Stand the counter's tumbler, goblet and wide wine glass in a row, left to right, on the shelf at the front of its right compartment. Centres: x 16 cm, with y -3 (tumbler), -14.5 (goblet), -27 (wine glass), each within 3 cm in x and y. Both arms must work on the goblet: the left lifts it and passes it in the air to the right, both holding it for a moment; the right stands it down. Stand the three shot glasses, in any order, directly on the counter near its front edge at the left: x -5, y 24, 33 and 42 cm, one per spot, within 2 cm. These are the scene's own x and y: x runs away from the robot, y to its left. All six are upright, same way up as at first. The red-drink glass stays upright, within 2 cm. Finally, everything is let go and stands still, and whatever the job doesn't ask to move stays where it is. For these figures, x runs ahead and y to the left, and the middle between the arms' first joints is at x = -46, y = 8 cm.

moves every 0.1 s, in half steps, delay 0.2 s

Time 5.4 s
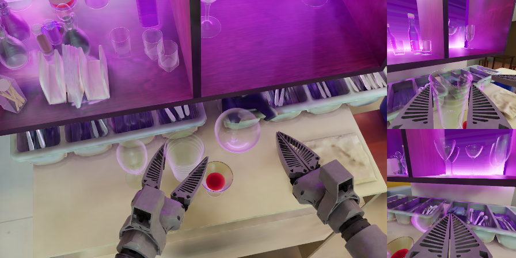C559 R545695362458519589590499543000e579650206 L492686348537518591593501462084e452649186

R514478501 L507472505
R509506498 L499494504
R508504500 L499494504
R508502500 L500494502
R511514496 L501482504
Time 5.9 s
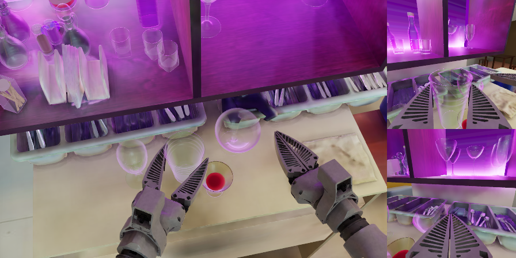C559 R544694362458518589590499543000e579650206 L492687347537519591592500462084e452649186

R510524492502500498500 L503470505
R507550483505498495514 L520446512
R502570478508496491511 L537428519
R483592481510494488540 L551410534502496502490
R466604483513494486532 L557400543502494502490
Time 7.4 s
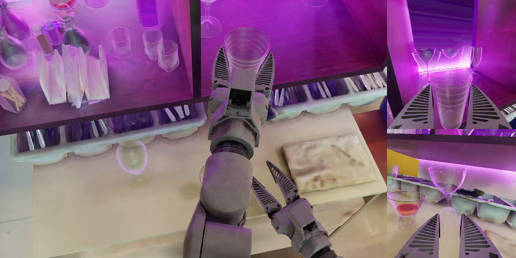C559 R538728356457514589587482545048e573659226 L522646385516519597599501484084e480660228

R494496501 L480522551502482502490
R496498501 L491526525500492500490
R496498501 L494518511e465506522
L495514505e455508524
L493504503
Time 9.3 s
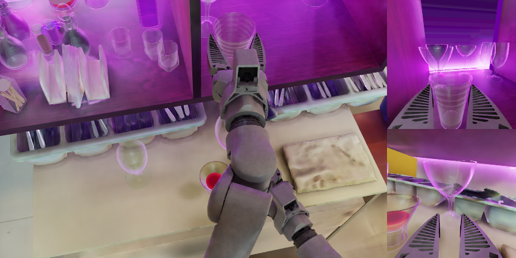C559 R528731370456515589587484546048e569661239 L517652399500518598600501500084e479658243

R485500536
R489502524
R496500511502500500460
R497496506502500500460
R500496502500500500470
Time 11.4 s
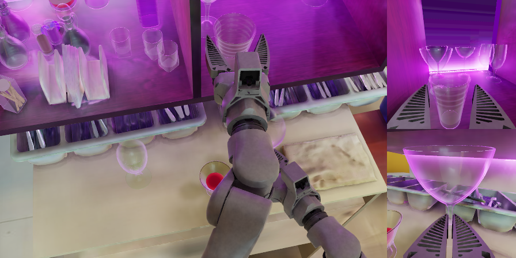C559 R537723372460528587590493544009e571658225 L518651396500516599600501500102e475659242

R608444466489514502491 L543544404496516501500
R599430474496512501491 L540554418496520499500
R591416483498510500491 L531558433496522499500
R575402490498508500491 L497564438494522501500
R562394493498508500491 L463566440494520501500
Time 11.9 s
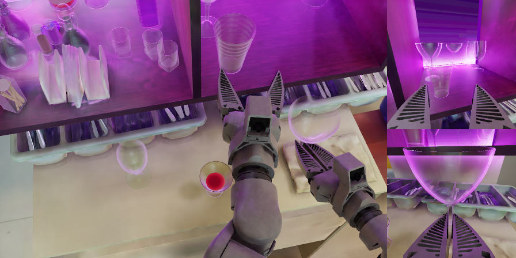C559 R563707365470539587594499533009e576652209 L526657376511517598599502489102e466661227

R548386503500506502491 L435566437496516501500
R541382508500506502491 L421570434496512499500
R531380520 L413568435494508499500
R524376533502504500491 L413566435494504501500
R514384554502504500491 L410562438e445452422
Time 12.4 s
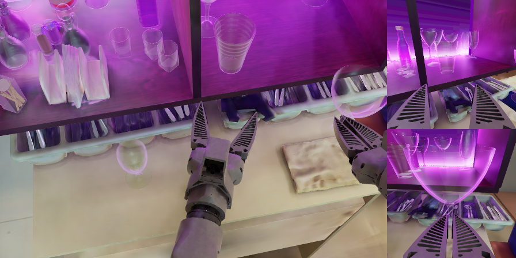C559 R578680365476540588596500527009e580651209 L512671363524520595597502475102e446657210

R507392569502504500491 L410562440494498499500e457450427
R497416593 L408568440493494497500
R489436610 L408566440494492497500
R479466622 L405564443494492499500
R476482628502502500491 L403562445494490499500
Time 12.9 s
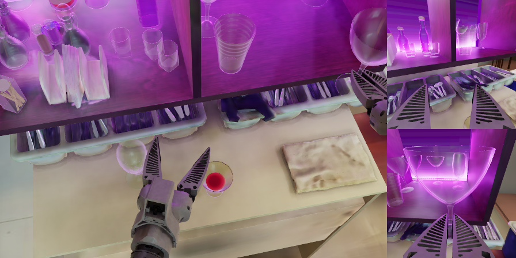C559 R581658381479541589597499523009e586659233 L488684349522522595597503477102e434646192

R481502610 L400562448494488497500
R489512592 L401562451494488497500
R495520558 L415552466494490497500
R498522534 L429544478496490497500e502492490
R501518514 L453530499498492498500e506506501
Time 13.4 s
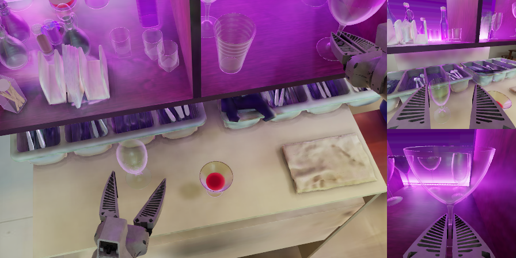C559 R576659405479541589597500523009e585661258 L466697338515524596599503483102e430637182

R501512506e509500494 L471520513498494498500
R502506502e509500496 L483504515
R496506499 L488500510
R496502499 L491500506
R496502499 L491500506
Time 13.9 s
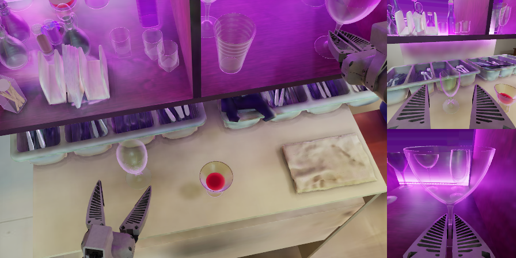C559 R576662409480540590598499522009e585661258 L457703336512526596599503487102e431637182

R496502499 L491500506
R496500499 L489500506
L491500502
L496500501
hold
hold
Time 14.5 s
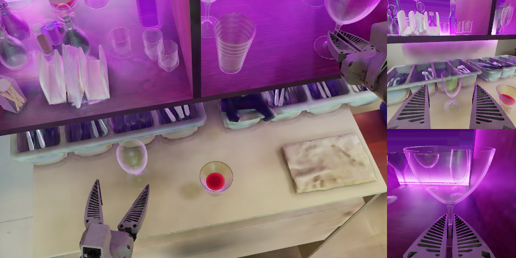C559 R576662409480540590597499522009e586661258 L456703337511526596599503488102e430638183

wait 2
L502504511
L504506521
L505512548
L507518569
L505518582
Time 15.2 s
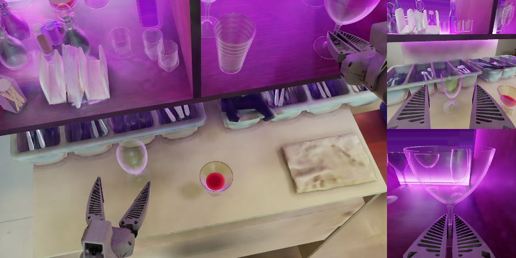C559 R576662409480540589597499522009e586661258 L457705340511526596599502488102e430640185

L504516586
L505510570
L504506554
L502504535
L502502523
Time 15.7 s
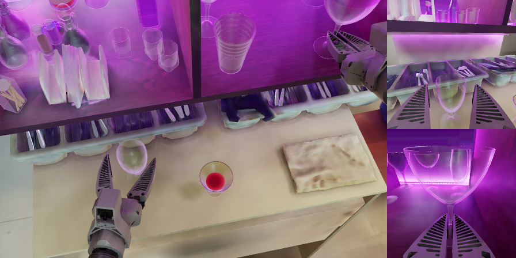C559 R576662409480540589597499522009e586661258 L459709357511526596599501488102e432649199

L502502511500500500460
L504502503500502500460
L502500500500502500473
L500500500500500502484
L500502500500500502484
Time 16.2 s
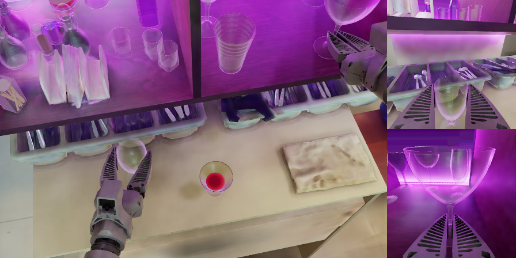C559 R576662409480540589597499522009e586661258 L459710361511526596599501488075e433650203

L500502500500500502484
hold
hold
R500502500500500500534 L502488498
R500502500500500500534 L506476499
R500500500500500500526 L529450495502504500490
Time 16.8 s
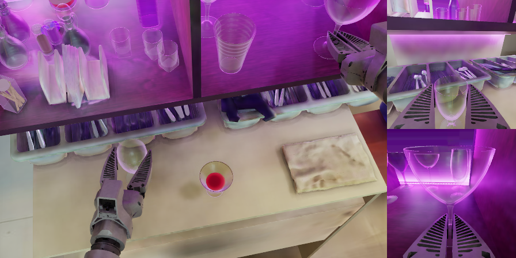C559 R576662409480540589597499522013e586661258 L459710361511526596599502488075e433650202

R500500500500500500506 L548430493502508500490
R502500488 L575416492502510500490
R507500475 L592414489500512500490
R513504443500498500500 L602418489500514498490
R520506416 L603420491502514500490
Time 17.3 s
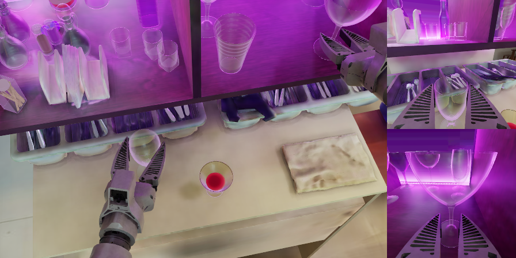C559 R575662408479540589597499523042e586661255 L471696360516526595599502483075e432649200

R508514392504494501509 L607428492502514500490
R495520377506490503509 L609430496502512500490
R478532372507486503540 L612436499502512498490e533526529
R463536375511482504539 L616438502504512499490e540530536
R451542381513478505535 L606446502502510498490
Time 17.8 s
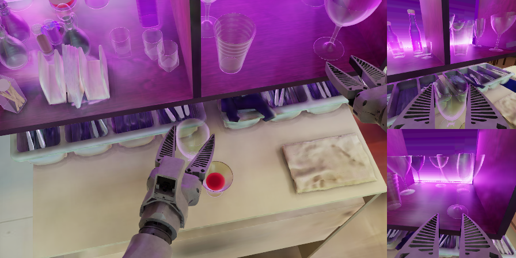C559 R575663385473535590596499529057e587658231 L499680357528527592596502471075e435651203

R446548386511478504518 L591452503502508498490
R435548392511478506509 L560464505504506499490
R430544399513478507500 L538474505
R422540408513480507500 L515484505
R412536414513480507500 L504492503
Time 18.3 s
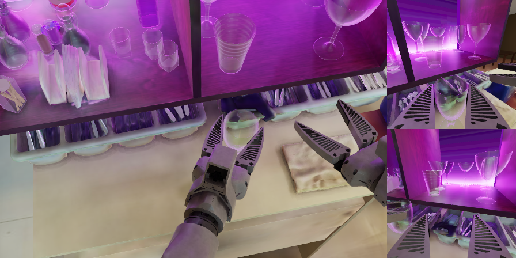C559 R559670358453521586588500548099e584646201 L522671356535526590593501463075e442657210

R418530429511484506500 L498494502
R425524443509486506500 L498494502
R448516462506490503500 L500496502
R466512475504494501500 L500496502
R484508489 L498496502
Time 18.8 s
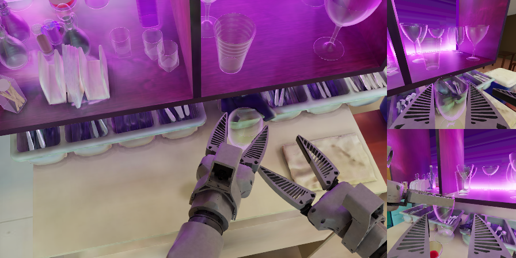C559 R538676341440509579580500561100e579641194 L523671357535526590593501463075e443657211

R495506495 L500496500
R498504498
R498504498
R498504498
hold
hold
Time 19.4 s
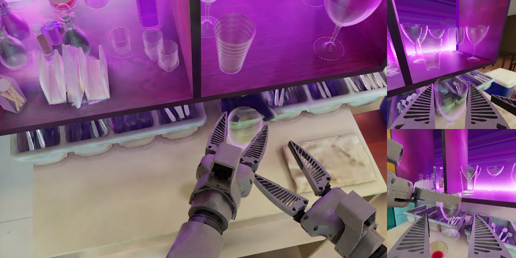C559 R535677339438507578579500562100e578641194 L523670357535526590593502463075e443657211

hold
R495502507
R487502514
R471502535
R459502553
R454498562
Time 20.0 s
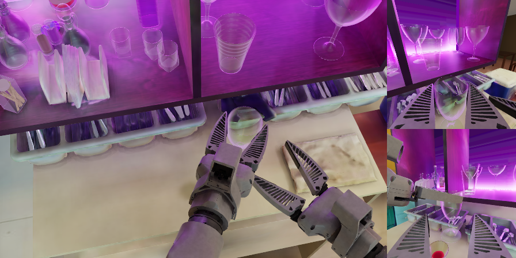C559 R533678340438508578578500562100e578642196 L523670357535526590593502463075e443657211

R453498564
R466498553
R476498540
R483498527
R488498520
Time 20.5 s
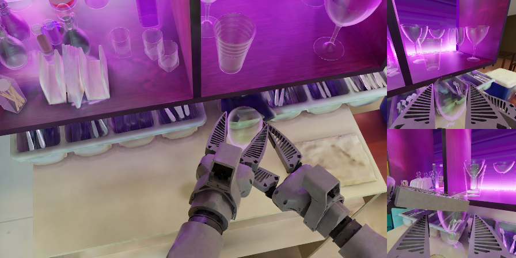C559 R523679352438508578578500562100e574649204 L523670357535526590593502463075e443657211

R494498511500502500460
R499498506500502500460
R499498504500500502468
R498498502500500502482
R500498502500500500483
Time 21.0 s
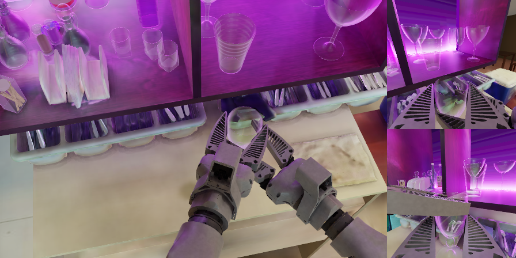C559 R521679355439508579579500562068e573650206 L523670357535526590593502463075e443657211

R500498502500500500483
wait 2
L500500500500502500530
L500500500500502500530
L500500500500500500523
L498502502498500500505
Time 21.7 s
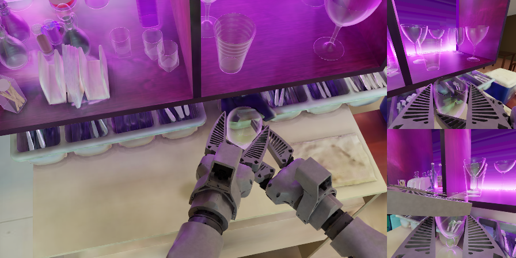C559 R521679355439508579579500562067e572650207 L523670357535525590593502463090e443657211

L494498491
L490494478
L475490450
L460484429500500500500
R510492502 L451482438500498500500
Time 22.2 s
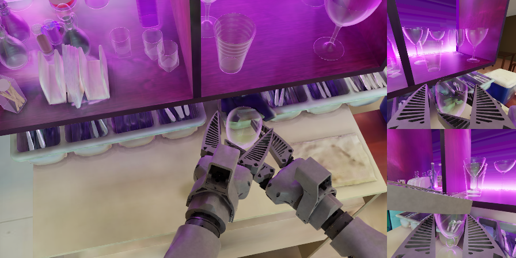C559 R521679355439508578579500562067e573650207 L521668354535525590593502463102e441656208

R520488504 L446486453498496500500
R537466511500506500490 L429486491500494498479
R548446515500510500490 L415486520503492496479
R553420520498514500490 L407486552505488497462
R554408525498518500490 L406492568504484499475
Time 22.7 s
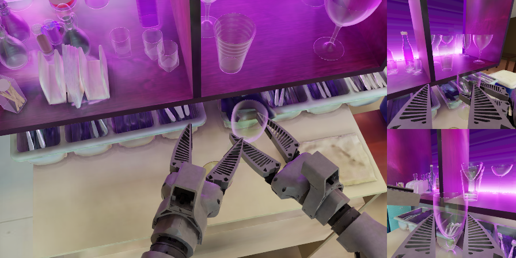C559 R524673357440507580580499560067e573650206 L504662347531523592595502468086e434648196

R554400535500522502490 L408490586506484499489
R555404541498522502490 L415492596507484497500
R552416557498522500490 L439498598504488499500e521536571
R547426572500524498490 L460498594502492498500
R539448595500526498490 L478500571
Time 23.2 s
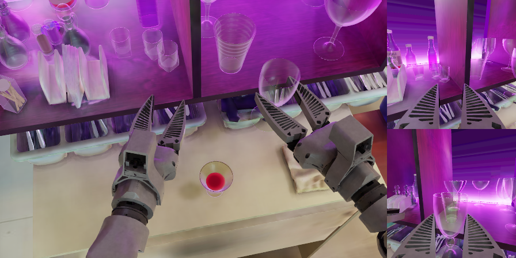C559 R536650366453508588588501547067e571649206 L482660365520519596598502480052e434651203

R530462610502524500490 L493502548
R522482618502524500490e476538607 L502504523
R512496618502524500490e476528603 L500504508
R504514594500518500490 L502506502
R500524573500514500490 L502508500
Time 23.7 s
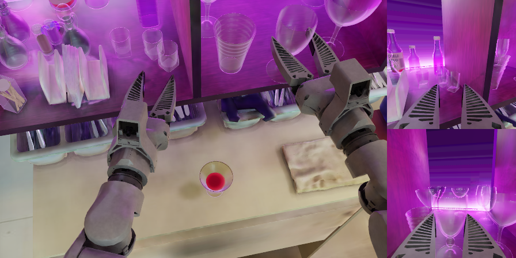C559 R545641388472508596596500528067e565657223 L478659378517517597599502483053e437656214

R500530543500508500490 L502506500
R500526522502504500490 L502506500
R504522509e514504501 L502504500
R506516503e518504499
R500508500
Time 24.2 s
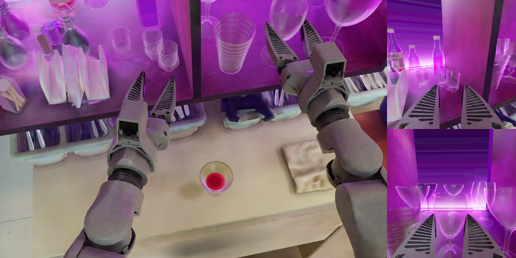C559 R545647403482507598598500518067e561659235 L478660378517517597598502483053e437656214

R498506498
R498506498
R500506498
R500506498
R500506498
R500504500
R500504500
R500504500
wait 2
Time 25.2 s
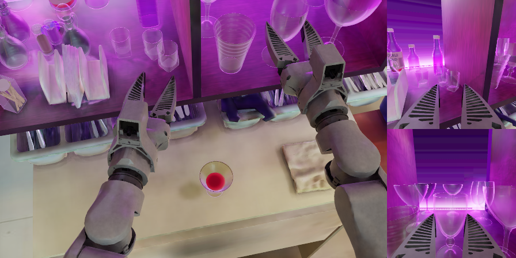C559 R545647404482507598598500518067e563659235 L478660378517518597598502483053e437656215

hold
R500504500498500500521 L502502511
R500504500498500500521 L504504523
R500502500500500500517 L507508548
R500496500 L510510567
R503496486 L506506566
R505498472 L501502557
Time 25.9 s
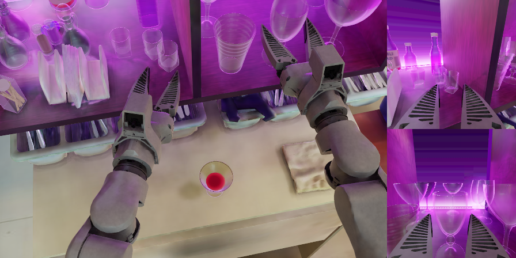C559 R545648404482507598598500518086e563659234 L480662384518518597598501482053e438657220

R508498438 L500498543
R510500412500496500500e531480410 L500498533
R509506386496492499500e544466386 L499496524
R508508371496490497500 L497498518
R505510379496486497500 L496498511
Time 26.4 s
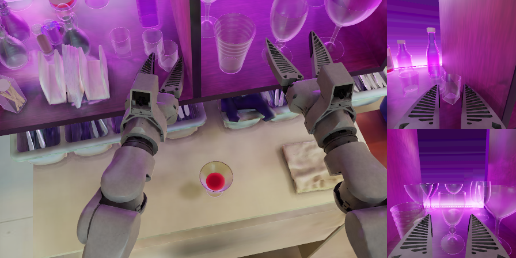C559 R546648390480507598598501520086e566656222 L482664395517518597598501482053e440658232

R501512388494484497500 L497498507
R501508421496488497500 L497496504502498500475
R499506449496492497500 L498496502502498500475
R500504478 L496498501502498502488
R501500492 L496500501502498502489
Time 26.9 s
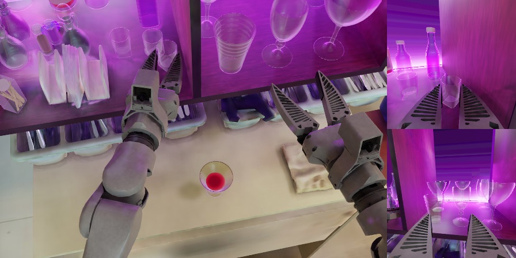C559 R546649365470510595595500531086e575645199 L482664397517518597598501482040e440658234

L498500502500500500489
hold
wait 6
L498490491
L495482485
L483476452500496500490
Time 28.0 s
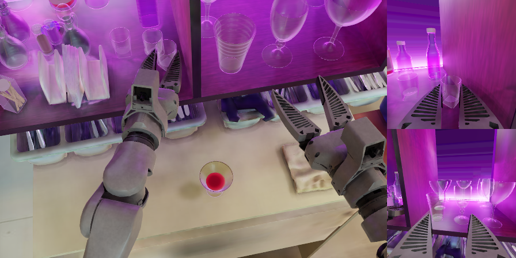C559 R546649363469511594595500532086e576643197 L481663398517517597599502483040e440658233

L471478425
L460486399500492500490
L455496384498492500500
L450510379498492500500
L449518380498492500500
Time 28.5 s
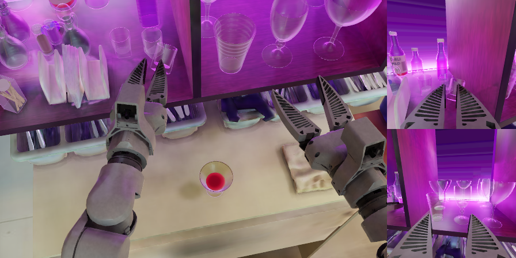C559 R546649363469511594595500532086e576643197 L474657382512516598599502487025e438657220

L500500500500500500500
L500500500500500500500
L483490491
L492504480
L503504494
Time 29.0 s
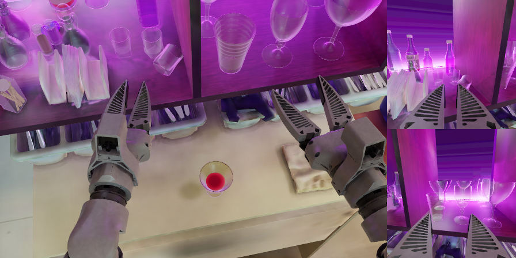C559 R546649363469511594595500532086e576643197 L466656370509516598600503491026e437653204

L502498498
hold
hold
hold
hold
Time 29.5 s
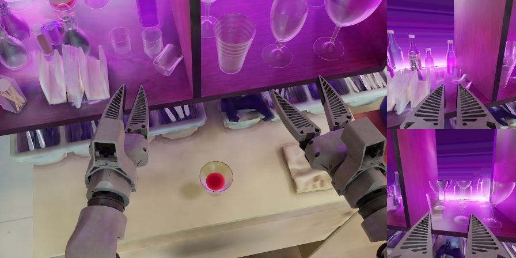C559 R546649363469511594595500532086e576643197 L466657368508516598600503491026e436652202

L505504505498504500500
L508506510496510499500
L514510523492522500510
L518516534487530504510
L518516544487538506515
L519516550485542505511
L509514549486538508513
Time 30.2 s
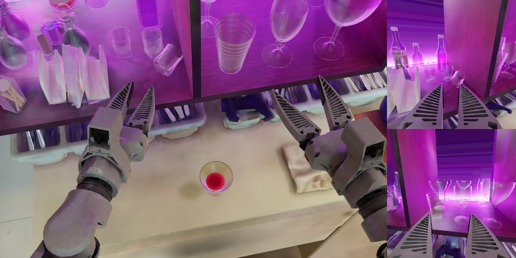C559 R546649363469511594595500532086e576643197 L471660372526523594596501474036e429650210

L502508545488534508509
L496504532493524507508
L494500523497514506500
L498498512498506502500
L497496507
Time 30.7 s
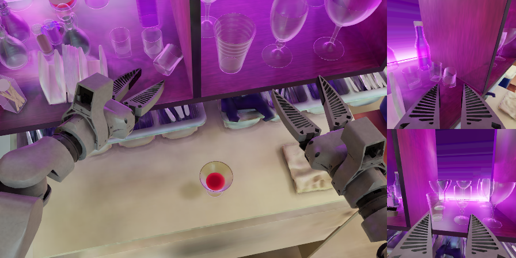C559 R546649363469511594595500532086e576643197 L474664381549534580585501447052e415643229

hold
hold
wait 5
L505504507498500498500
L510506514497498493500
L522510535496496489500
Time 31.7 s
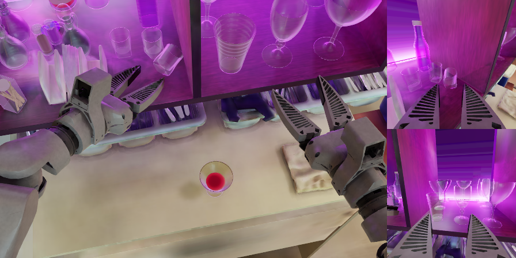C559 R546649363469511594595500532086e576643197 L474663382551535579584501446053e414642232

L531516551495496485500
L527512552496498489500
L522506545499498494500
L516500536
L509502528
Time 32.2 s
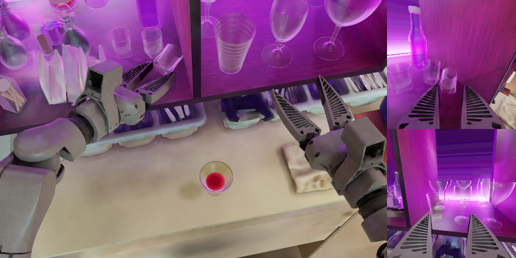C559 R546649363469511594595500532086e576643197 L480668390553534578584491447053e418645240

L504502521
L503502517
L500500512
L498500510
L497500507502498500472
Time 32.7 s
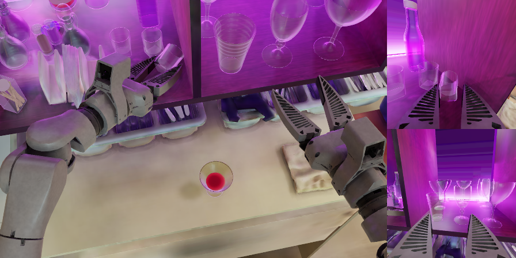C559 R546649363469511594595500532086e576643197 L483669395553533578584489447053e420645245

L497500506502498500472
L497498504500498500486
L500498500500500500488
L500498500502500500488
L500498500500500500488
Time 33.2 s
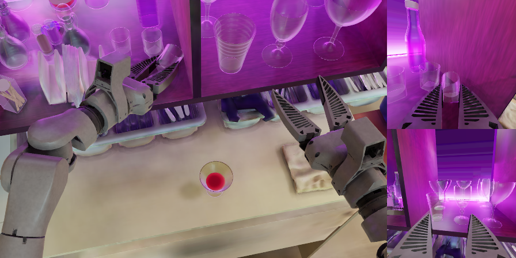C559 R546649363469511594595500532086e576643197 L483669396553533579585490448038e421645246

hold
hold
L495492493
L491486484500498502490
L480476457502492502490
L471472436502486502490
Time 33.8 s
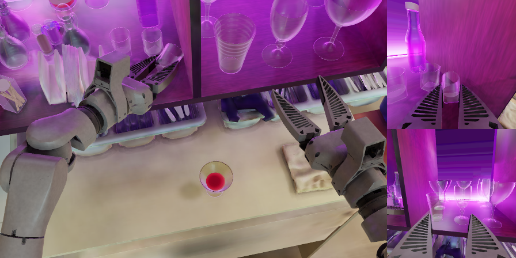C559 R546649363469511594595500532086e576643197 L482668395552533579585490448038e421646244

L469480407500478502490
L468486390498474502490
L474498381498474502490
L472506381497474504490
L463524383497476506490
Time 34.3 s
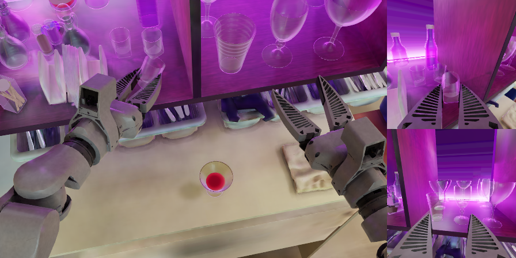C559 R546649363469511594595500532086e576643197 L473660377537532587593494463038e424649223

L454536387497476506490
L448552397497480506490
L445562404497484506490
L441576415497486506490
L441584424497488506490
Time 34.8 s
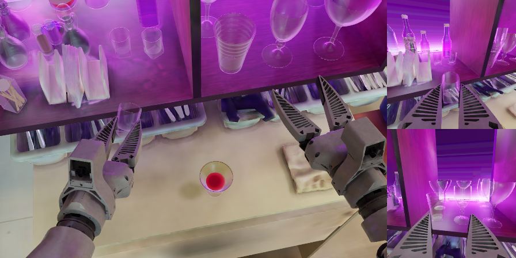C559 R546649363469511594595500532086e576643197 L462665351517534593598499482038e432644190

L435594433497490506490
L434596441497494504490
L432598450497494504490
L431600458497496506490
L433600465497496506490
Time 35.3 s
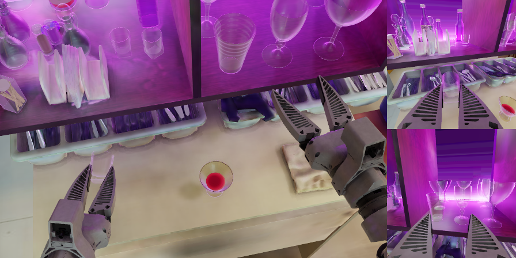C559 R546649363469511594595500532086e576643197 L448683336509535593599502490038e436632172

L432600471499498506490e506516511
L437598478
L436600484499498504490
L443602489
L451604493501500504490
